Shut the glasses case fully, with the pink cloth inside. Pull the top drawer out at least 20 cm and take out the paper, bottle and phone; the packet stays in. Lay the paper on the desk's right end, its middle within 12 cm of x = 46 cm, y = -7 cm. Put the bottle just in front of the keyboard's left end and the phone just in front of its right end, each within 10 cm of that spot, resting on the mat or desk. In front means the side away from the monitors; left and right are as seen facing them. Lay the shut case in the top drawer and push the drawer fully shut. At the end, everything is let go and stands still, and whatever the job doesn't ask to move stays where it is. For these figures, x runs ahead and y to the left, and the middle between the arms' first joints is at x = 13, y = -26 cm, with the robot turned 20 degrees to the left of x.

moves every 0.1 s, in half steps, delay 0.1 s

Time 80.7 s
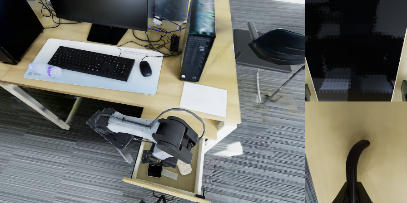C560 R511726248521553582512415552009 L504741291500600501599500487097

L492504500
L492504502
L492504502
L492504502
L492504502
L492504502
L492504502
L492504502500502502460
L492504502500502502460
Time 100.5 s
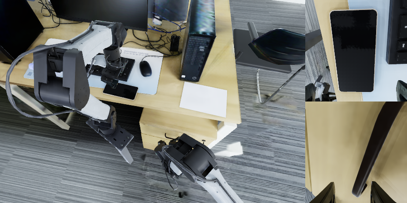C560 R539727314539552576490421560040 L460648361491600502525501597087

R402450483521490563500 L497500505
R395450506522492569500 L497502505
R396454513522494571500 L498502502
R403464514520496569500
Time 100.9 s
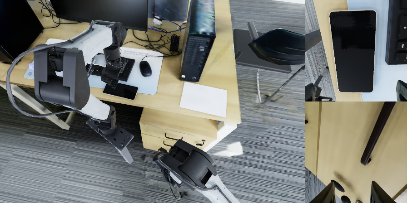C560 R537721306538551577487420559040 L460649361491600501525501597087

R409468506517494568500
R406474509516494568500
R407476513516494568500
R406480519514496569500
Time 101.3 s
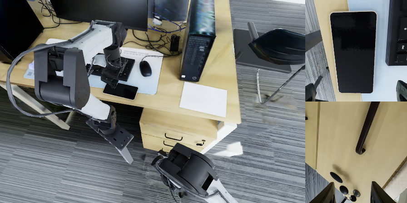C560 R536718302538549578486420558040 L460649361490600501525501597087

R406482519514496569500
R408484519512494569500
R409486517512494569500
R409488517512494569500
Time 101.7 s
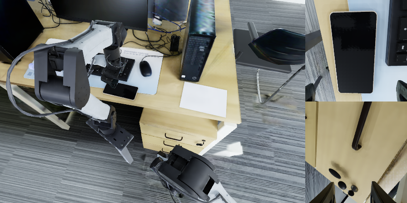C560 R536715300538549579486419557040 L460649361490600501524501597087

R409492523512494569500
R408496527512496569500
R411498531510496570500
R411498531510496570500
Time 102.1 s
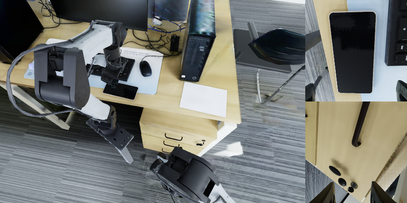C560 R536715299538548579486419557040 L460649362490600502524501597087

R407498532510494570500
R407498532512494569500
R409498531509494568500
R414500528508492562500
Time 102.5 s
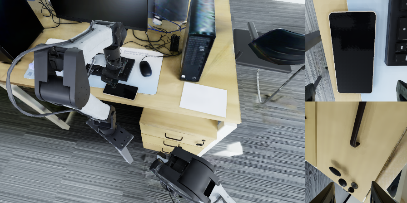C560 R534714300536549579492417555040 L460649362490600502524501597087

R423502524506492554500
R435504519504490544500
R448504514502490534500
R459504511500490527500
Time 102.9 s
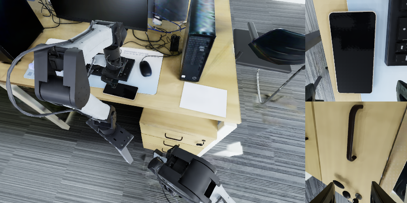C560 R528714302528552581504415553040 L460649362490600502524501597087

R469502509501492520500
R479500507501494514500
R489500505502498508500
hold
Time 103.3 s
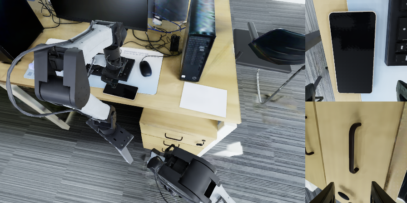C560 R524714303521554582510416553040 L460649362490600502524501597087

hold
R506502499
R506502499
R506502499
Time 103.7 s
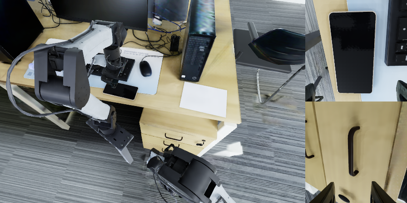C560 R523714303520554582511416553040 L460649362490600502524501597087

R506502499
R506502499
R506502499
R506502499
R506502499
R505502497
R503502497
R505502497
R506502499
R504502499
R504502499
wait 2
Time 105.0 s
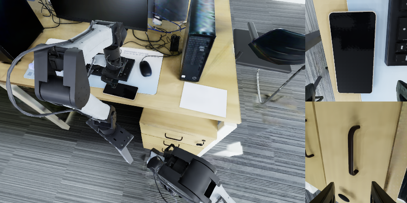C560 R524714303521553582510416553040 L460649362490600502524501597087

hold
hold
hold
hold
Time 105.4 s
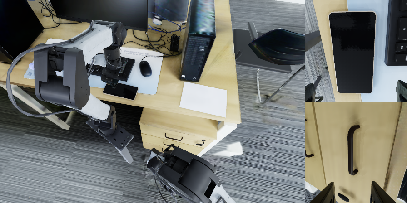C560 R524714303521553582510415552040 L460649362490600502524501597087

done
